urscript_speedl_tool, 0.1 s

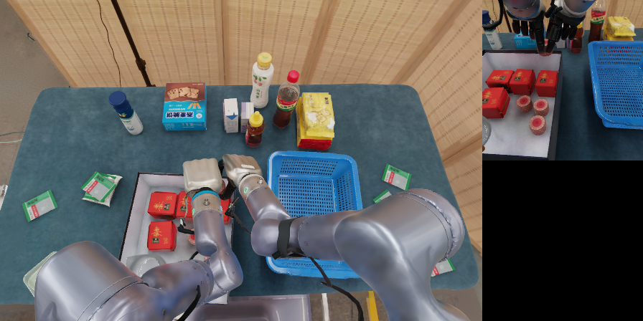R -39 678 237, -66 71 -23, -15 18 97, 40, tips -19 88 117, -36 125 135, -34 80 85, -48 80 71, -62 79 58. L -57 677 234, 15 99 2, -15 0 99, 39, tips -7 89 121, 8 124 142, 19 78 94, 34 77 79, 51 79 68. Camera 831, 2 91 42, 100 -2 0

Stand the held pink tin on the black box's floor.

speedl(in_tool([0.004, -0.002, 0.002, 0.00, 0.00, 0.00]), a=5) # right
rq_move(136) # right
set_thumb([0.000, 0.000, 0.000]) # right
set_index([0.000, 0.000, 0.000]) # right
set_middle([0.000, 0.000, 0.000]) # right
set_ring([0.000, 0.000, 0.000]) # right
set_little([0.000, 0.000, 0.000]) # right
speedl(in_tool([0.004, -0.002, -0.002, 0.00, 0.00, 0.00]), a=5) # left
rq_move(255) # left
set_thumb([0.000, 0.000, 0.000]) # left
set_index([0.000, 0.000, 0.000]) # left
set_middle([0.000, 0.000, 0.000]) # left
set_ring([0.000, 0.000, 0.000]) # left
set_little([0.000, 0.000, 0.000]) # left
